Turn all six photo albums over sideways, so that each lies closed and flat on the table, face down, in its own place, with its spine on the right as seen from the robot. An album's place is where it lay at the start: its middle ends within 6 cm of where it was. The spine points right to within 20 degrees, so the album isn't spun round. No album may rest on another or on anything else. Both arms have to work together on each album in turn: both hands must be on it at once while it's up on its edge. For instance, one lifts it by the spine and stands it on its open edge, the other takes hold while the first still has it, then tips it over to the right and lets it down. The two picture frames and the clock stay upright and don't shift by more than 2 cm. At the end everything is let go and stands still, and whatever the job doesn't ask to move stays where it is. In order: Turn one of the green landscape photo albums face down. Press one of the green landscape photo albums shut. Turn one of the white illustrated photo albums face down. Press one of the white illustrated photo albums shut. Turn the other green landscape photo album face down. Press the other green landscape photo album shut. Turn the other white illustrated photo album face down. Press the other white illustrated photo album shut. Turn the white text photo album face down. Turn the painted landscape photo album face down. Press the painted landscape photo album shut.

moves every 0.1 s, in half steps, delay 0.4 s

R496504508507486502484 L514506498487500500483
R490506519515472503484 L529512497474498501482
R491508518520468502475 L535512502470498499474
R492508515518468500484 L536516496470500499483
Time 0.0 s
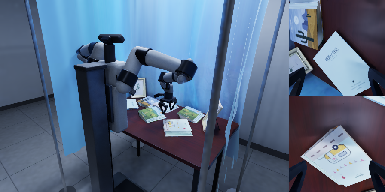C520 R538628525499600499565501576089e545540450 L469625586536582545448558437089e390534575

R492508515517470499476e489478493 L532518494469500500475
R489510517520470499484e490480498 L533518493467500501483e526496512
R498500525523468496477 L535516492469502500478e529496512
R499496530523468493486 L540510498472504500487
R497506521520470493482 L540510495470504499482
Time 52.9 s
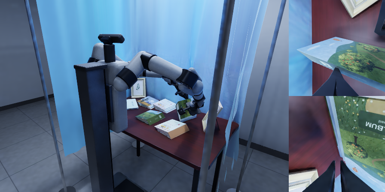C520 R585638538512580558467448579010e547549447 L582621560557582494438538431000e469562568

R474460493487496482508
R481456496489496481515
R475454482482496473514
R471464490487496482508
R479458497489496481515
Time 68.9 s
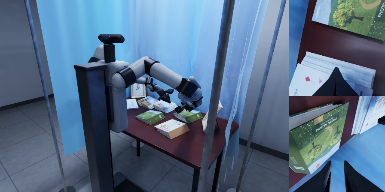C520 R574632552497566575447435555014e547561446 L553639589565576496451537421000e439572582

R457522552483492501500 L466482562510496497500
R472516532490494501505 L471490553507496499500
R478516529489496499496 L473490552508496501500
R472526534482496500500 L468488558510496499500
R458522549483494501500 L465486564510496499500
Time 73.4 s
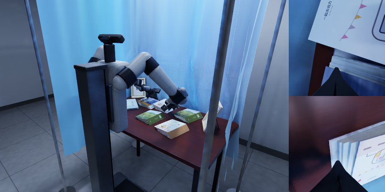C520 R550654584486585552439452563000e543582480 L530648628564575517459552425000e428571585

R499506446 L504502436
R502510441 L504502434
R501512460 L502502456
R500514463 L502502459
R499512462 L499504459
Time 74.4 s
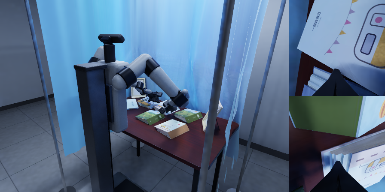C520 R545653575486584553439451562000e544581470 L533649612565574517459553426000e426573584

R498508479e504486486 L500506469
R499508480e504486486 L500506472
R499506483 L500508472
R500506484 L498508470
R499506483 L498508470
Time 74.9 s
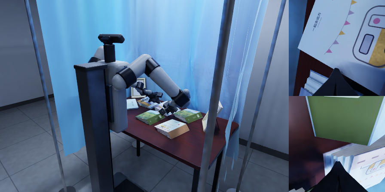C520 R545654571486584552439451562000e545580466 L533648608566573517459554426000e426573584

R498506488 L497510474
R499506493 L498512479
R499504496 L498512479
R499504496 L498512479
R499504496 L496512480
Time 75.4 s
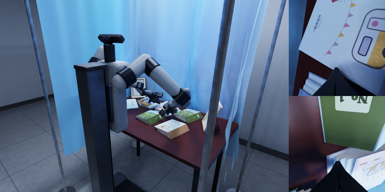C520 R545654568486585552439452563000e545578464 L534648606566573517460554426000e425573584

R499504496 L498512479
R499504496 L498510479
R499504496 L499510480
R500504497 L499512480
L499510480
L497510481
L497510481
L497510481
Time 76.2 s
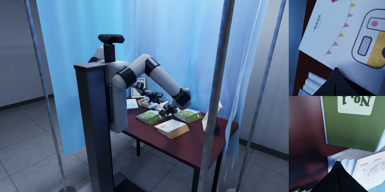C520 R545654567486584552439451563000e545578464 L534648606566573518460554426000e425573584

L497510481
L499510483
L500508484
L498508486
L497508487
L500508487
L498508488
L497510490
R510462487 L483468499
R518424475 L468428506
R542418494504502502500 L483428520493506501500
R559430521507502502500 L499448543491506502500
R550446528507502505500 L505472530488506502500
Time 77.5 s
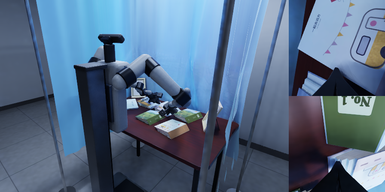C520 R545654567485584552440451563000e546577464 L533648604566573517460553425000e425572584

R533464533506500508500 L504490517488508502500
R531474534508500506500 L505498519491506502500
R529480531507502505500 L507498523493504501500
R523480528505500503500 L510496515494504500500
R522480523505500503500 L513494510496504498500
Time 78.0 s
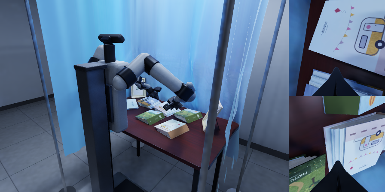C520 R552642566481582553443447562000e548570462 L530638604565576504453544424000e421564586

R521480522 L511496507497504500500
R520484517504500499500 L509496511497502500500
R517484517 L507494512
R517484514504500499500 L507494512499500498500
R517482514 L508496509
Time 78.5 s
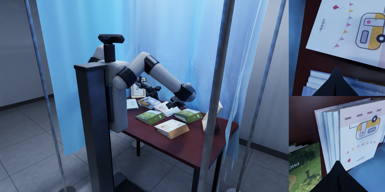C520 R556640571477579556447441561000e548573467 L530639607563578496448537423000e422564586

R517482514503500500500 L507494512499502498500
R514482514 L508494509
R510482512 L506494510
R509484511 L505494509
R509484508 L506492508
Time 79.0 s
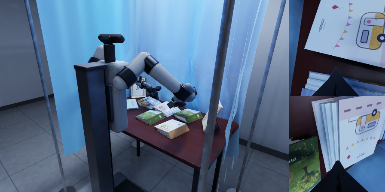C520 R559640572475578557448439560000e548573470 L531640607562578492447535423000e422565586

R509484508 L505492509
R511484507 L505492509
R511484507 L505492509
R509484508 L505492509
R511484507 L505492509
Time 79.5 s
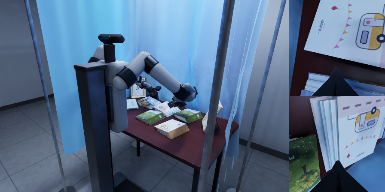C520 R559640573475578557449439560000e548574471 L531640607562578491446534423000e423565586

R509484508 L505494506
R511484507 L504496505
R511484507 L503498503
R509484508 L501498504
R509484508 L501498504
R511484507 L503498503
R511484507
R511484507
R511484507
R511484507
R508488506
R503496503
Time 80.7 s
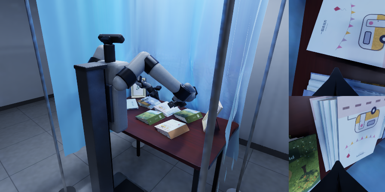C520 R559640573475578558449439560000e548574471 L531639608563577492447535423000e423565586

hold
hold
R498528510500498500500 L500526497500498500500
R496558517500496500500 L500552494500496500500
R489552517 L498554488
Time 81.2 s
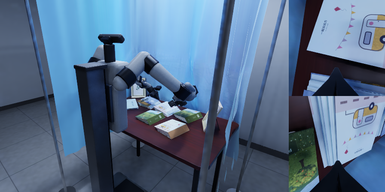C520 R560638574476578558448439560000e548573472 L532639608563577492447535423000e423566586

R482552515501496504500 L498552488
R492552515 L502552493
R495544512 L503540497500498500500
R486534509 L501530492
R485516513 L514510486
R483504517 L523500478
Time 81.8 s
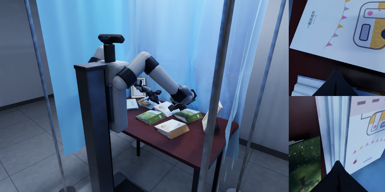C520 R561649577475577558446439558000e545579479 L531650608562578492447534422000e425571585

R489500512 L523492478
R494500505 L514488486498502501500
R497498503 L518464477495506507500
R500494500 L524434472493510511500
R500496500 L526440475495510504500
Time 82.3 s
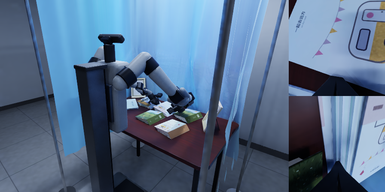C520 R559654580474577558446438557000e543582483 L534654605562578493448534421000e428574584

R502496499 L531442474497510503500
R502498493 L526446465493508511500
R502498493 L525450461492508509500
R505498493 L538438458492512506500
R507502489 L536442456492512512500
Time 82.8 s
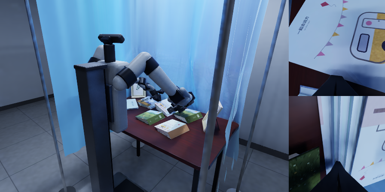C520 R559653580474577559446438557000e543582483 L536645604556582490444529423000e431568585

R505502490 L533450459492510509500
R507504489 L539450457494510508500
R505506488 L538454452490508513500
R502504490 L530468459492508509500
R504506489 L536466456494508508500
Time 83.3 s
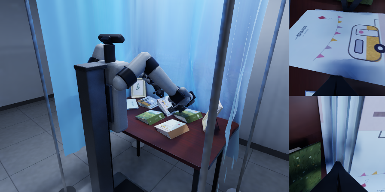C520 R560652579474577559446438557000e544581482 L542634598546587482436518425000e437561585

R504506489 L539466454492508512500
R504508489 L541472450492508512500
R504510489 L541476450494510508500
R512482477495502491500 L522488471497506505500
R519458463491504484500 L506496492
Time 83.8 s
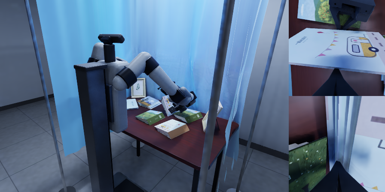C520 R561651578474576559446438557000e544581481 L549625590535590474431507428000e447556583

R532444454490506479500
R530464467494506487500 L497502505
R516460473493506482514 L497502505
R501448470489506478509e514436452 L497502505
R496444467490504479507e511432454 L498500504
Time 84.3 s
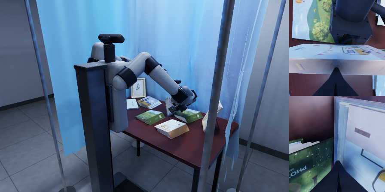C520 R562648572479580556443443560000e546577474 L556621581529590468426500432000e456554579

R504438473491508474514
R485438479488508471515
R469454485489504478509
R471454488492504478518
R472448482490506472517
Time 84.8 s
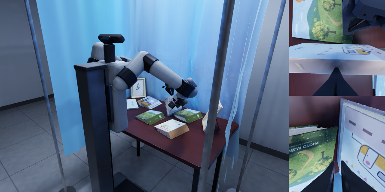C520 R564636565496586550437459566012e549565463 L556621581529590468427500432000e456554579

R471454485491504476509
R470450489492504478517
R469448482489506475517
R469454485492502478509
R464454494492502475516
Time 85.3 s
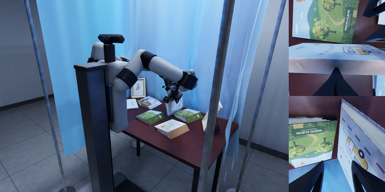C520 R556623562517589543431480570039e549553457 L556621581529590469427500432000e456554579

R465458493488504473515
R466462500493500480508e498476520
R469480516497500484510e500486531
R478496521497500484510
R478500527498500488506
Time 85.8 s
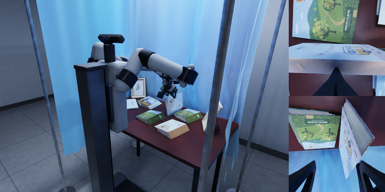C520 R548612559538587533431502573066e549548457 L556621581529590469427500432000e456554579

R480504517496502493500
R486502514499502493500e499490530
R489502512498500494500e496480527
R495496512499500493500
R495492512
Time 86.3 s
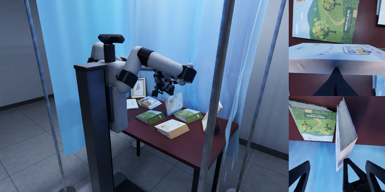C520 R541609562548582531431513571079e549548464 L556621581529590469427500432000e456554579

R494500505499502496500
R495504504e496480519
R494502505499502496500e494474521
R496492508
R497494505
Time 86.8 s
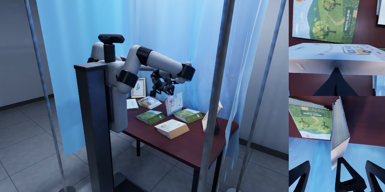C520 R538610565551581530431517571079e549547469 L556621581529590469427500432000e456554579

hold
hold
hold
R518520509505506506500
R533540517513506512500 L500500500498500504500
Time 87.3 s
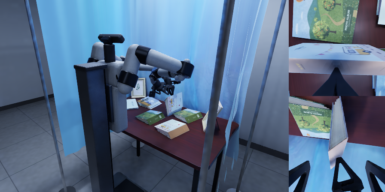C520 R537610566554579529432520570079e548544472 L556621581529590469427500432000e456554579

R538554517509504511492
R534558516501502504492 L502500499498500504500
R534554521500500500489 L505498490498500504500
R523554525500498500494 L505498490497500505500
R514540517500498500460 L505498490
R508526509500498500460 L505498493
R500510506500498500471 L505500493
